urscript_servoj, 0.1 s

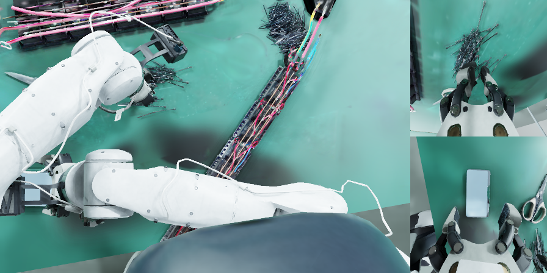R joints -49 -104 20 -68 -68 -11 53, 302 298 76, 15 64 -76, 99 -14 8, 93. L joints 14 -69 6 -68 19 -12 -58, 470 85 34, 9 -15 -98, -89 -46 -1, 9. Camera 196 6 1028, 15 -3 -99, -17 -99 0
servoj([-0.8535, -1.8232, 0.3439, -1.1811, -1.1873, -0.2005, 0.9332]) # right
rq_move(57) # right
servoj([0.2388, -1.2061, 0.1018, -1.1914, 0.3352, -0.2035, -1.0059]) # left
rq_move(236) # left

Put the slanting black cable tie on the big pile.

servoj([-0.8408, -1.6724, 0.3697, -1.3637, -1.1232, -0.3015, 1.0217]) # right
servoj([0.2638, -1.2337, 0.1157, -1.1355, 0.3522, -0.2243, -0.9745]) # left
rq_move(238) # left
